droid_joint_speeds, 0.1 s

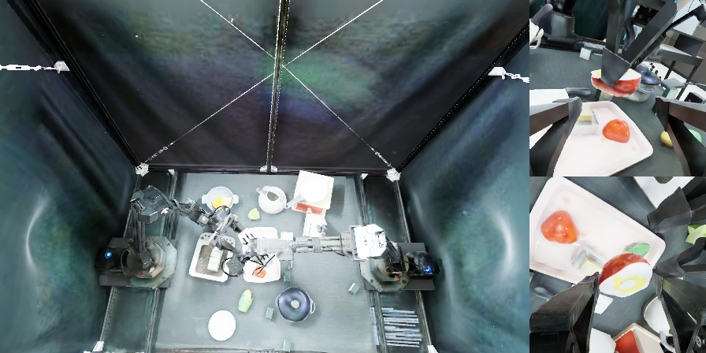R joints 0 31 -23 -10 73 -36, 34 59 134, 17 14 -98, 76 61 22, 48. L joints 43 20 53 74 -84 -34, 56 103 122, -50 -86 -4, -83 47 31, 65. Camera -227 52 1259, 45 -3 -89, 1 -100 3

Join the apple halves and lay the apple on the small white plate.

[0.01, 0.02, -0.03, -0.01, 0.04, 0.00, 0.37, -0.24, 0.19, -0.20, -0.12, -0.03, 0.05, 0.00]
